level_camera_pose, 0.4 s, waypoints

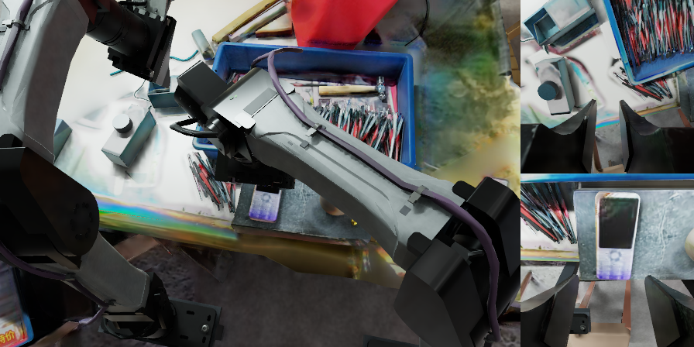R -44 554 258, 6 94 33, 99 -1 -17, 69. L -211 476 422, 23 89 40, 88 -1 -48, 24. Camera 693, -7 90 44, 100 8 0
R489638315506594533599499483069 L447619355523589540588499452024

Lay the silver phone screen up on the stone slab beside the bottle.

R490617311505594534599501483070
